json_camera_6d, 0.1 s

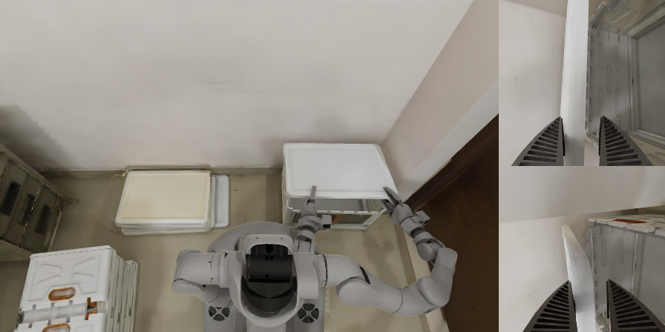R 656 134 1421, -22 -61 76, -4 79 62, 47. L 313 131 1427, 27 -60 75, 5 79 61, 51. Camera 1725, -2 -51 -86
{"right": {"position": [0.656, 0.134, 1.421], "rotation": [0.975, -0.106, 0.195, -0.038, 0.787, 0.616], "gripper": 0.047}, "left": {"position": [0.313, 0.131, 1.427], "rotation": [0.962, 0.127, -0.242, 0.050, 0.788, 0.614], "gripper": 0.051}}

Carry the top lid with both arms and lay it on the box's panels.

{"right": {"position": [0.655, 0.138, 1.427], "rotation": [0.974, -0.109, 0.199, -0.038, 0.787, 0.616], "gripper": 0.009}, "left": {"position": [0.313, 0.133, 1.435], "rotation": [0.962, 0.132, -0.239, 0.045, 0.788, 0.615], "gripper": 0.013}}
